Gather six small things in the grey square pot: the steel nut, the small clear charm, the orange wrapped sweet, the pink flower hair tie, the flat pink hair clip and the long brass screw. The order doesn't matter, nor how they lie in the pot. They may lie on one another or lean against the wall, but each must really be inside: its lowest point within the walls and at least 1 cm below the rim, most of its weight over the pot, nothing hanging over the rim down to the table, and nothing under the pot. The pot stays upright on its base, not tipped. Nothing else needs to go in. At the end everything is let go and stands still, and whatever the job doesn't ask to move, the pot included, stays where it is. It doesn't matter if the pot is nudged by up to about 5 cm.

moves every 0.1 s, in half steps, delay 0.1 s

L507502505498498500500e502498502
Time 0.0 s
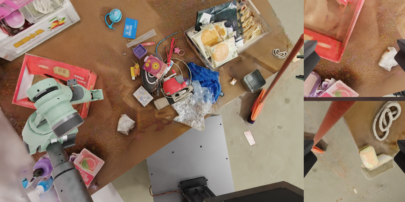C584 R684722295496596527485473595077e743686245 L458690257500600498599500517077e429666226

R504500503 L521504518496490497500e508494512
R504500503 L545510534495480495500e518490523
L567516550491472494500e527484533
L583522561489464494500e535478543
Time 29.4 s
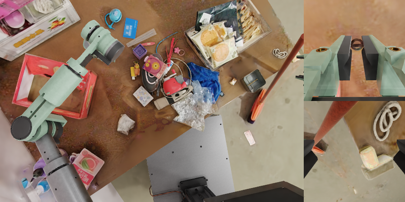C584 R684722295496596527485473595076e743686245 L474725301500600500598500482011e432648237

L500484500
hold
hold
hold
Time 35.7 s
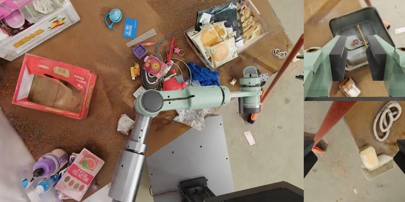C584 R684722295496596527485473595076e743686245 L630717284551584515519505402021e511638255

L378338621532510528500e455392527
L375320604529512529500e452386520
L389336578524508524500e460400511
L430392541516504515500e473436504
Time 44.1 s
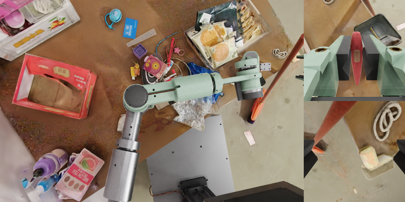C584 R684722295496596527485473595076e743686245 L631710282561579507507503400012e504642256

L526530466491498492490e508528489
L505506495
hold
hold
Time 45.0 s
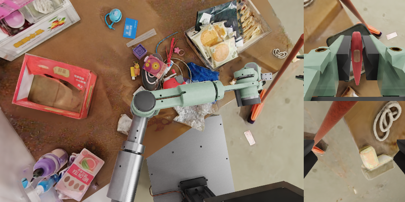C584 R684722295496596527485473595076e743686245 L638715279563578504508499400012e511647253

L524508500
L525510498e523486498
L518512499e516486499
L512514502
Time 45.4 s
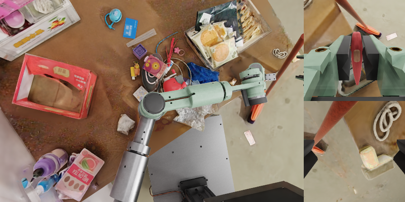C584 R684722295496596527485473595076e743686245 L642717279563578504508499400012e516647251

L506520499
L502522498
L500516500
L500514500e500492502
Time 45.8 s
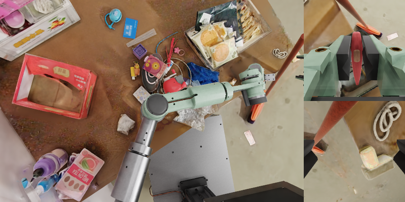C584 R684722295496596527485473595076e743686245 L643721279562578504508499400012e517647251

L500518500e500492502
L500516500
L500512500
L500510500
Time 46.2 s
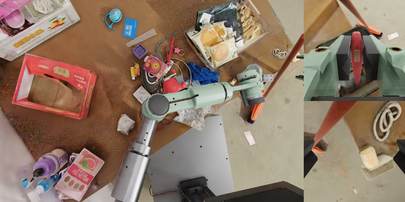C584 R684722295496596527485473595076e743686245 L643724279563578504508500400012e518647251

L500506500500500500514
L500502500500500500514
L500500500500500500512
hold
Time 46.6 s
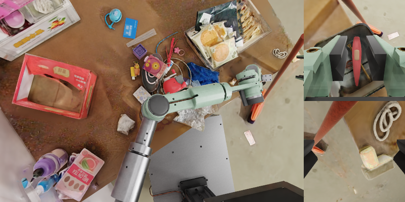C584 R684722295496596527485473595076e743686245 L643725279563578504508500400024e518648250

hold
hold
hold
L496492499
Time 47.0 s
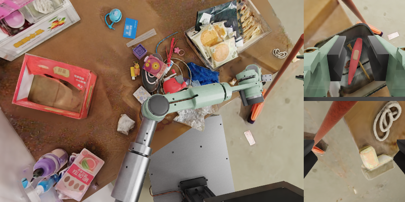C584 R684722295496596527485473595076e743686245 L643725279563578504508500400024e517647251

L492484499
L490482500e484474513
L488480500e484470513
L488480500
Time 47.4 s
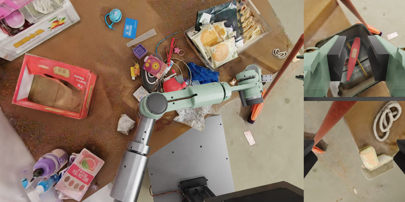C584 R684722295496596527485473595076e743686245 L641721278563578504508499400024e515645252

L487480502
L494488501
hold
hold
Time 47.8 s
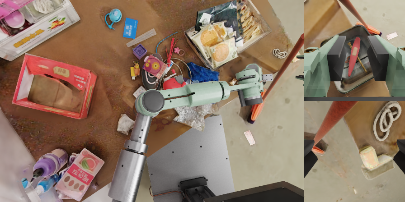C584 R684722295496596527485473595076e743686245 L640719279563578504508499400024e513642254

hold
L486496508502500502500e491496505
L454478531505498509500e474480512
L414456554505498517500e456460521
L382434571506500521500e441444524
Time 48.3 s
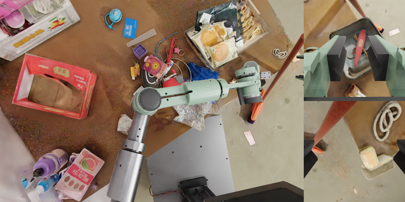C584 R684722295496596527485473595076e743686245 L630714284557582507508502400024e508637256

L364416572508500524500e431436523
L357406565510498524500e430434518
L367408552508498522500e435438511
L394424539505500517500e452450506
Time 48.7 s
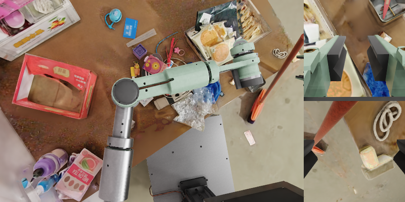C584 R684722295496596527485473595076e743686245 L601696298542590512507510401024e495626260

L435450521504500511500e471468503
L476480508e488488500
L498496502
hold
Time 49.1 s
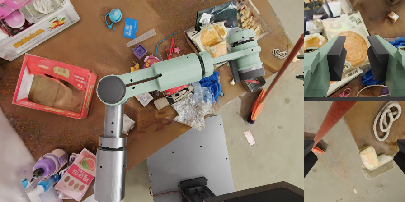C584 R684722295496596527485473595076e743686245 L593689301538592514507512401024e489621260

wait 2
L455512535499492504500e482514499
L332550607493470515500e440550498
L181604646485446530500e396586488
L279576582488464520500e431558488
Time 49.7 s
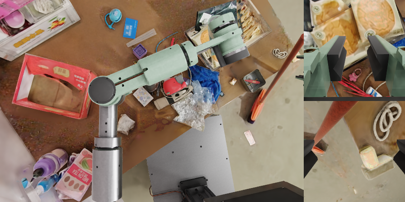C584 R684722295496596527485473595076e743686245 L557700320523596516526509404024e480629259

L246590538480462525500e428558480
L158618505468452533500e408574468
L267582487478466523500e433548476
L397540476486484510500e472522487
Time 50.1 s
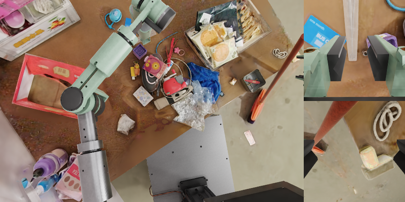C584 R684722295496596527485473595076e743686245 L503719322502600503550501413024e464641255

L445520489493492505500e489512494
L478508496
hold
hold
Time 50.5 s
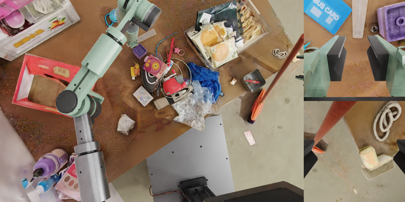C584 R684722295496596527485473595076e743686245 L497721321500600500553500415024e462643253

hold
L502510500500500500507
L500522500500500500507
L500526500500500500506
L500528500
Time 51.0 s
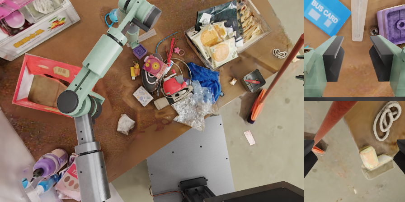C584 R684722295496596527485473595076e743686245 L498724321501600500553500415030e462644253

L500528498
L501526496
L501526496
L500528498
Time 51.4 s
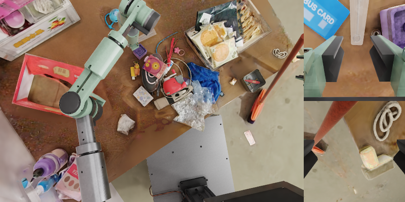C584 R684722295496596527485473595076e743686245 L498730321501600500553500415030e463648252

L500528498
L500526498
L500520498
L500514500
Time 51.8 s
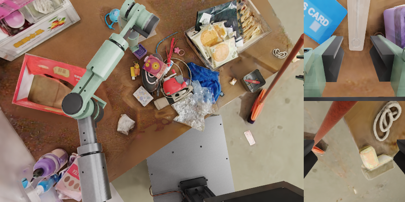C584 R684722295496596527485473595076e743686245 L498735320501600500553500415030e463650252

L500508500
L500506500
hold
hold
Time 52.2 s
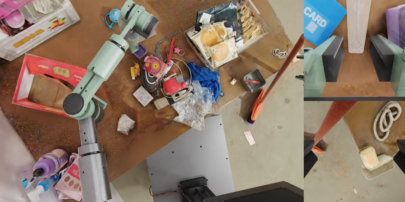C584 R684722295496596527485473595076e743686245 L498737320501600500553500415030e463651251

L495500495
L488500490
L484502489
L484502489
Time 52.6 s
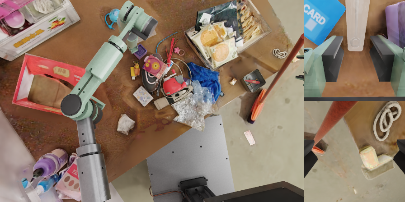C584 R684722295496596527485473595076e743686245 L497737319501600500552500415030e461651251

L484500489
L484502489
L484502489
L484500489
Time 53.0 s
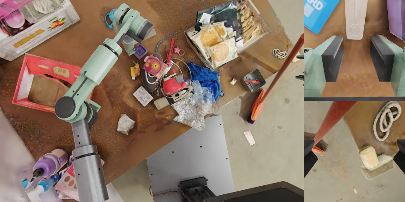C584 R684722295496596527485473595076e743686245 L494737317501600500552500415030e457652249

L484502489
L484502489
L487500492
L491500494
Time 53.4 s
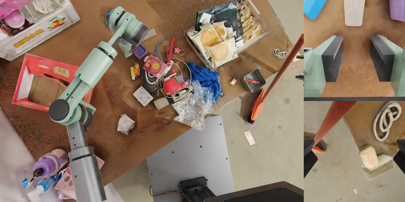C584 R684722295496596527485473595076e743686245 L490737315501600500552500415030e453652247

L494490497
L498478500
L505478497500506500493
L512482492500512500493
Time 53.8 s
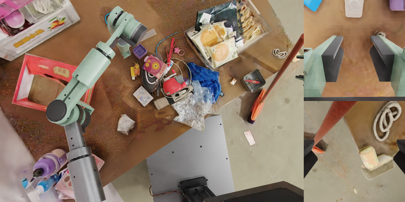C584 R684722295496596527485473595076e743686245 L490734314500600500551500414029e452652247

L514486488500514500494
L512488490500514500500
L512488490500514500500
L512486490500514500500
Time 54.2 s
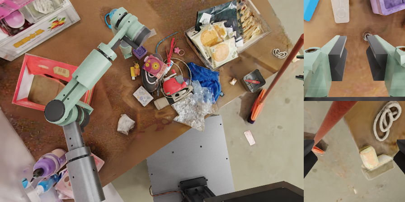C584 R684722295496596527485473595076e743686245 L493731312500600500541500409022e451651247

L512486490500512500500
L514486490500512500500
L507494495500508500500
hold
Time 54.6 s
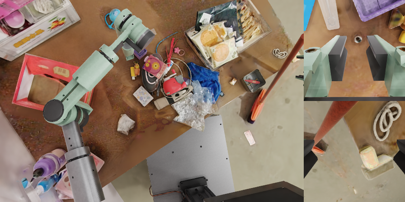C584 R684722295496596527485473595076e743686245 L495729310501600500534500406022e451650247

hold
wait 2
L498510500
L496520499
L498524500
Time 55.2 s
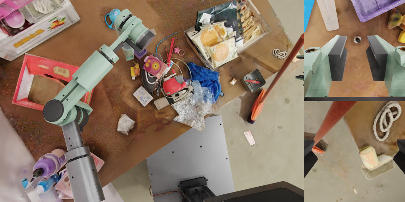C584 R684722295496596527485473595076e743686245 L495730310501600500533500406022e451651247

L500524500
L500524498
L500524498
L500518500
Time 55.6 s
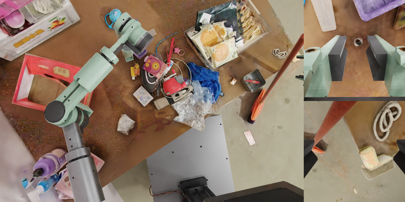C584 R684722295496596527485473595076e743686245 L495735310501600500534500406022e451653246

L502512500
L500510500
L500508500
hold
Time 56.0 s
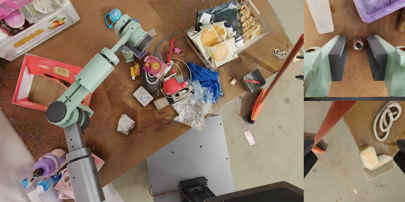C584 R684722295496596527485473595076e743686245 L495737310501600500534500406022e452654246

hold
L500500500498500500478
L500500500498500500478
L500500500500500500489
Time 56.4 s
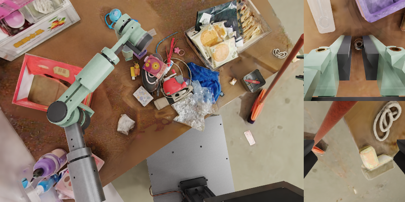C584 R684722295496596527485473595076e743686245 L494737311500600500534500406004e452654246

hold
hold
hold
L500488500
L500476500
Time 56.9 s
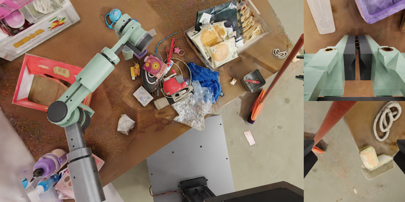C584 R684722295496596527485473595076e743686245 L495737310501600499533499406004e452653246

L500484500
L500484500
L500476500
L500484502
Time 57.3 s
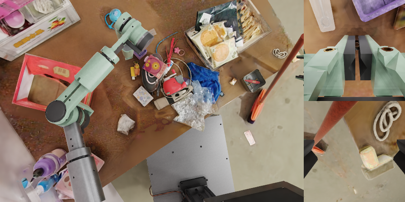C584 R684722295496596527485473595076e743686245 L495733310500600499533499406004e452652247

L500482502
L498474500
L498484500
L500484500
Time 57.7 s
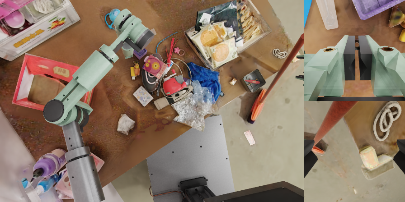C584 R684722295496596527485473595076e743686245 L495729310500600500533499406004e451650247

L500476500
L500472502
L500470502
L500484502
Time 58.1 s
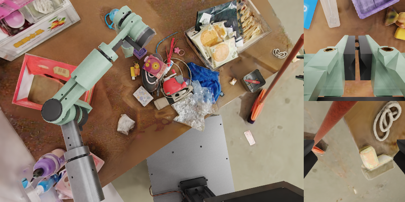C584 R684722295496596527485473595076e743686245 L495724310500600499533499406004e451648248

L500496500
hold
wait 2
L523492508504500499498e509496506
L593468524515504494497e533486518
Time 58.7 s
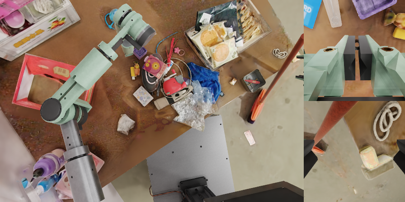C584 R684722295496596527485473595076e743686245 L496722311501600500534500406004e454646250

L681436533526510488497e564474531
L748406522534516481498e589462539
L781390491537520476498e601454538
L782384455533522471497e602448532
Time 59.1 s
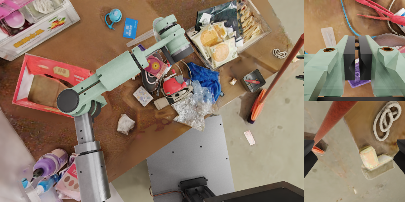C584 R684722295496596527485473595076e743686245 L545704314515596523527518406004e467640255

L752396423525524472497e596450522
L693420417516520478497e579460513
L613452442508512487497e550472506
L543482475503506494497e520488503
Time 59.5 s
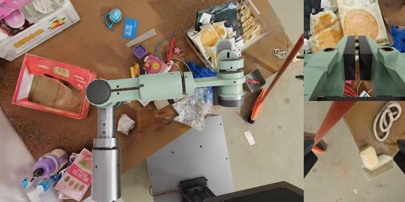C584 R684722295496596527485473595076e743686245 L587687299535588531518527405004e483632259

L507496495
hold
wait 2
L521518497499498496497e513512498
L577562489492492485497e540546493
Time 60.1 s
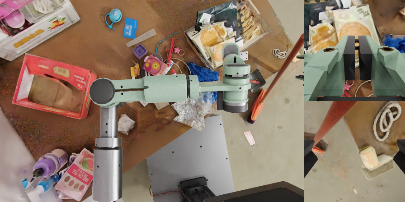C584 R684722295496596527485473595076e743686245 L589688299536588532519527405004e488634258

L639610469484486473497e572584482
L674636443479486466497e591606467
L677632425480488464497e591610455
L652606418483492471497e579592453
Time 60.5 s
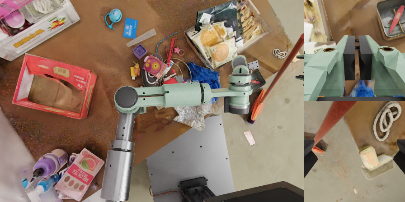C584 R684722295496596527485473595076e743686245 L623713289553581525534507406004e500649254

L595562441489496482497e550556466
L537522474495500493497e519522485
L505504495
hold
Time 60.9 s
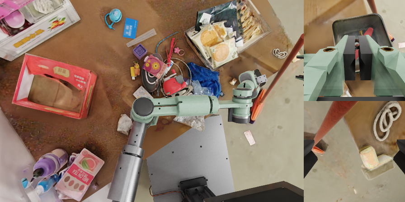C584 R684722295496596527485473595076e743686245 L635721280559578522535500406004e509659248

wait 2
L506508503
L510516504
L510518504
L511520504
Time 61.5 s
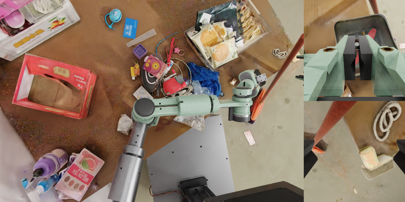C584 R684722295496596527485473595076e743686245 L636723282559578522535500406004e510659248

L511520504e510488504
L510518502e509484506
L510518504
L511518506
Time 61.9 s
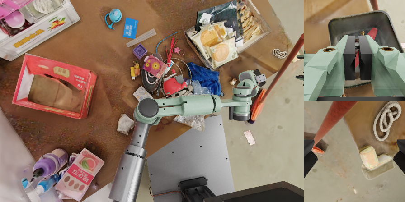C584 R684722295496596527485473595076e743686245 L638728283559578522535500406004e513659247

L510514502
L506510501
L504506501500500498514e501488504
L502502500500500500512e499486506
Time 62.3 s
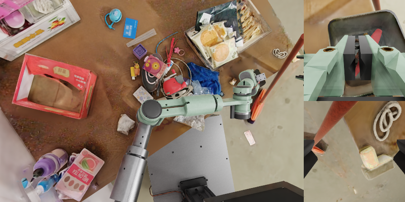C584 R684722295496596527485473595076e743686245 L640731283559577522535499406005e514659247

L500498502500500500510
hold
hold
hold
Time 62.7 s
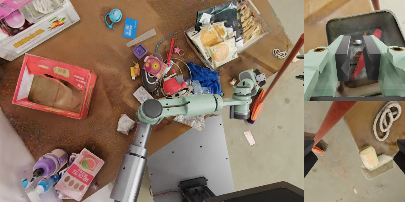C584 R684722295496596527485473595076e743686245 L640730283559577522535499406014e514658247

hold
L496492497
L492482497
L492478499
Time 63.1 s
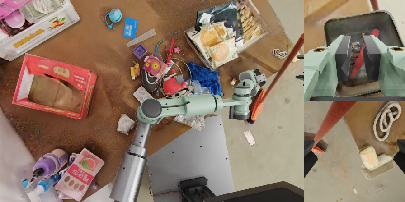C584 R684722295496596527485473595076e743686245 L640729282560577522535499406014e513657248

L492478499e491474515
L492478499e491470515
L492478501
L492478499500500500532
